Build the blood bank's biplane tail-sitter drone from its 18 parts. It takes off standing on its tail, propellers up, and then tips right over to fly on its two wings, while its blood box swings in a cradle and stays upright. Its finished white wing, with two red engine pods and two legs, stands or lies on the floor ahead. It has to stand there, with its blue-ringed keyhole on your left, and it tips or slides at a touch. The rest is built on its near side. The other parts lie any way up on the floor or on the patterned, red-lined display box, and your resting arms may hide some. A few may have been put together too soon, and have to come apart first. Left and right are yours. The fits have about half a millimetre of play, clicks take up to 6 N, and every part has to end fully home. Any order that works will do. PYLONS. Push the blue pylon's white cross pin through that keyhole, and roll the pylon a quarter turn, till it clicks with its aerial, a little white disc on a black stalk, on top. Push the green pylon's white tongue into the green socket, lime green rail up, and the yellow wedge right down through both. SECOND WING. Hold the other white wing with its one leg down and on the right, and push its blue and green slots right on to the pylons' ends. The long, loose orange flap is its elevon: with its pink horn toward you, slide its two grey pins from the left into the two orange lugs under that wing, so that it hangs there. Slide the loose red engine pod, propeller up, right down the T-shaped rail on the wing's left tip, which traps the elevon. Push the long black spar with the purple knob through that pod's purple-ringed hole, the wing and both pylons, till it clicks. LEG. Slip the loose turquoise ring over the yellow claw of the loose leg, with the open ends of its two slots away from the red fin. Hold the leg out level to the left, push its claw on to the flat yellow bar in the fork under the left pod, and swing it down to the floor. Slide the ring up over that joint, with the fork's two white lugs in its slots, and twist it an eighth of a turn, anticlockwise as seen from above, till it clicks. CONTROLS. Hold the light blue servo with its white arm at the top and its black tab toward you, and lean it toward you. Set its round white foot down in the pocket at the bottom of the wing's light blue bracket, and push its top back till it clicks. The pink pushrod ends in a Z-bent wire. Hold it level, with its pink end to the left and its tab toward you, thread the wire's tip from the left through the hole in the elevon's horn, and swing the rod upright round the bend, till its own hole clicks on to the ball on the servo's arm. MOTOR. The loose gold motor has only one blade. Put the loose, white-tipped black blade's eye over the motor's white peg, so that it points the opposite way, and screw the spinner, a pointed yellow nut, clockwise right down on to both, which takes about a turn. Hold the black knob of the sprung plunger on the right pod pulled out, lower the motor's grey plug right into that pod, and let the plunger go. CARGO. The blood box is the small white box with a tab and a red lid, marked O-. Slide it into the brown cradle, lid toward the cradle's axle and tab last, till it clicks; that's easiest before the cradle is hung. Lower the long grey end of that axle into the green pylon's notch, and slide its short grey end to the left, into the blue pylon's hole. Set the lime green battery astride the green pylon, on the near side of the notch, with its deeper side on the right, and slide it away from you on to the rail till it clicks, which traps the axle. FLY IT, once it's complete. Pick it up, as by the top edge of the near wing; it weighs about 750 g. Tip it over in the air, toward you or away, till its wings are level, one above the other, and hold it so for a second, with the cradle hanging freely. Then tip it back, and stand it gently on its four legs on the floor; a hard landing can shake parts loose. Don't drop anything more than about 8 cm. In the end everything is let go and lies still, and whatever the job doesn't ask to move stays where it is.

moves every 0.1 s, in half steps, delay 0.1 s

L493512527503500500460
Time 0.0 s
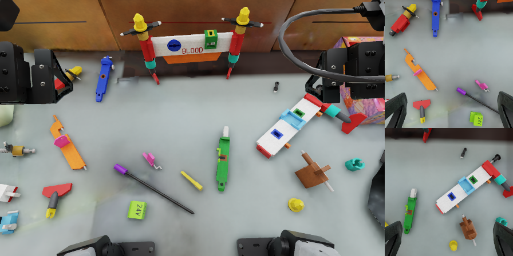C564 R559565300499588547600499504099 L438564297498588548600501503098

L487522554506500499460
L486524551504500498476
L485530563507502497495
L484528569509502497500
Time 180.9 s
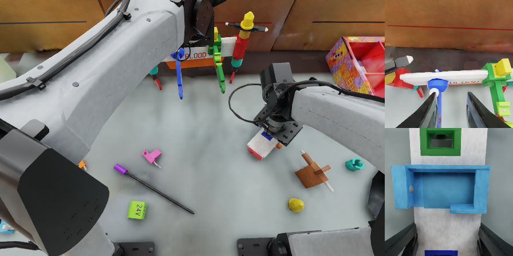C564 R561631311534591522569492428062 L496584353493570571600502508033

R449422513567510488490 L491558457454504492500
R450420519569512495490 L492552455455504491500
R451420522570512498490 L493550454454502490500
R453422533568512504490 L493548451454502490500
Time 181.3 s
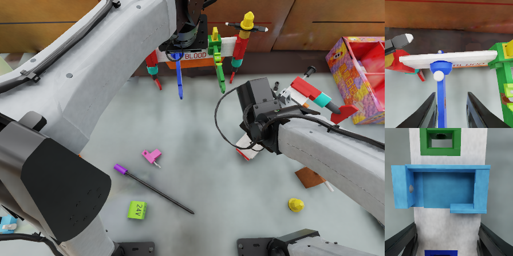C564 R552626310538581544570506429062 L494588348496581558600499507033

R454426538566512507490 L493546447452500488500
R451426539565512511490 L492544441451500490500
R449422535567512515490 L492540438452498488500
R443418529569510519490 L494536442455498491500
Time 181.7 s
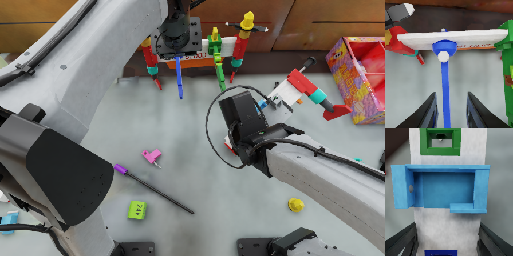C564 R545622312538571559569521431062 L492590343500589546600496508033

R441412525572512523490 L495534448460498491500
R441410518570512529490 L500530461467498494500
R440408512569512534490 L502530472476498496500
R446406504569512538490 L504528481482500497500
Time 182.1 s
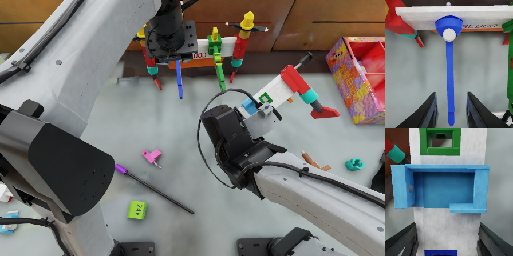C564 R534617313532555577567544440062 L490591337504594533599493510033

R446406497566512541490 L505526486484500499500
R452408491562510544490 L502526487486500500500
R459412489558510543490 L501526488486500500500
R472422491547510538490 L501522491488500499500
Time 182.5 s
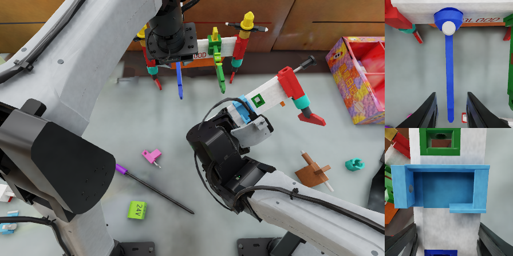C564 R526611310525540588559566453062 L491592336505595529599492510033

R476428496541510536490 L501514496493500500500
R478434497535508534490
R478440497531506532490 L502496501
R483450496526506526490 L500496503
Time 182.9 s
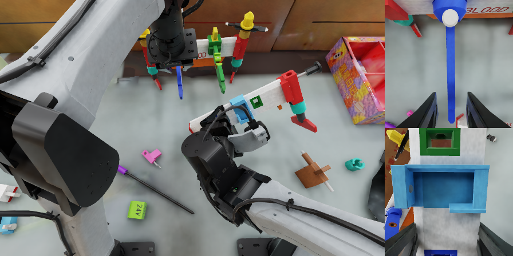C564 R522606309523530593549579463062 L491595335505597525599493510033

R484456501521506522490
R483462503521504519490
R479466505518502520490
R477466506518502520490
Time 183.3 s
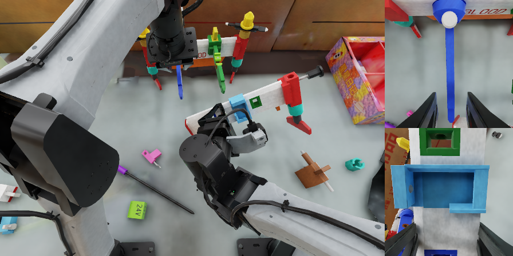C564 R521604309522525594543584468062 L491594335505597525599492510033

R481466503515502518490
R486466502514502515490
R489466502512502514490
R489466502512502511490
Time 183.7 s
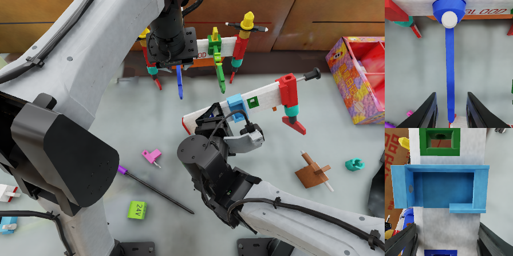C564 R519604310522523595540586470062 L491594335505597525599492510033

R490470500509500509490
R491470499509500509490
R491472499507500507490
R494474501507500507490
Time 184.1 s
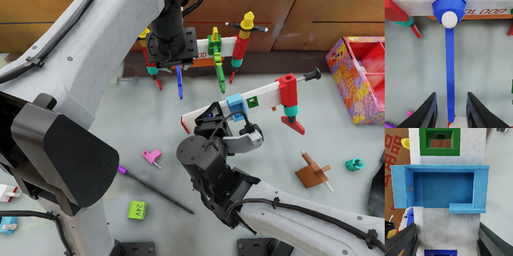C564 R519603309522522595539587471062 L491594335505597525599492510033

R496478502505502506490
R496486502
R496492502
hold
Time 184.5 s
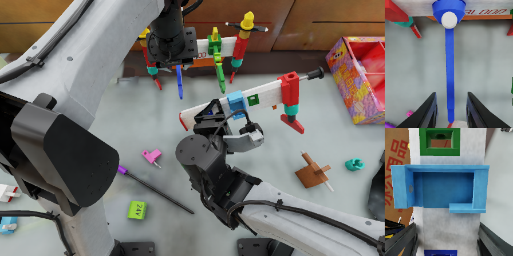C564 R518600310522519596536589474062 L491594335505597526599492510033

hold
hold
R491502503502498504490
R480500508508498510490
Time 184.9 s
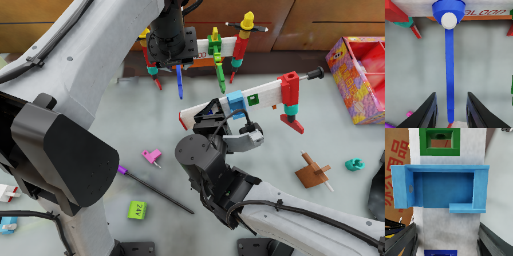C564 R518600310522519596536590474062 L491594335505596526599492510033

R475500512510498514490
R472502512511498515490
R476500510511498515490
R477496508511500515490
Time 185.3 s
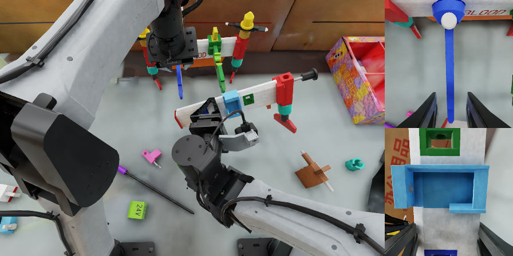C564 R516600311520517596532592477062 L491594335505596526599492510033

R479496510511500515490
R480498508510500514490
R480502508511500512490
R481502506511498512490
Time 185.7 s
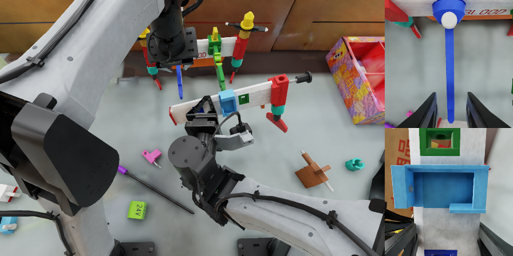C564 R513599312519513597526595482062 L491594335505597526599492510033

R481502506510498514490
R481500506510498514490
R482502505508498513490
R482506505508498513490
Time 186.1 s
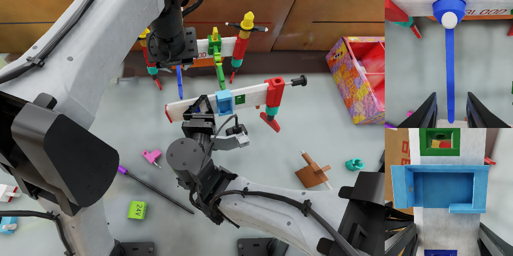C564 R510599312518510598520597486062 L491594335505597526599492510033

R482506505508498513490
R482506505508498513490
R481506503508498513490
R482506502508496513490
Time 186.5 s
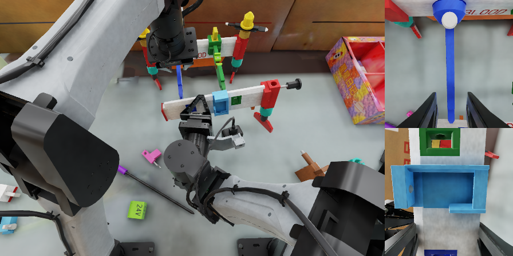C564 R508600312518507598514598490062 L491594335505597526599492510033

R483508503508496513490
R484508501508496513490
R484510501508496513490
R483508500508496513490
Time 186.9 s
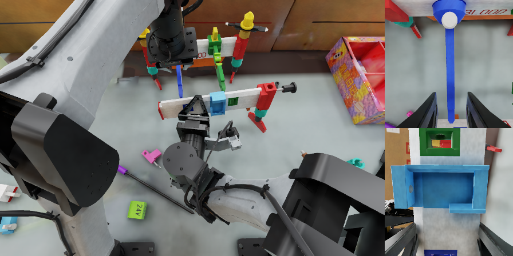C564 R506600313517505598508599494062 L491594335505597526599492510033

R483508500508496513490
R484508501508496513490
R485510507508496510490
R488514511506496509490
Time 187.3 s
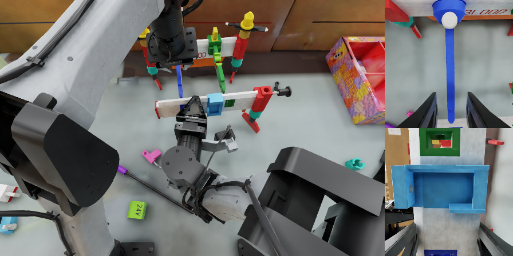C564 R505601313517502599502600498062 L491594335505597526599492510033

R489514512504496505490
R492514514
R493514517
R492516519
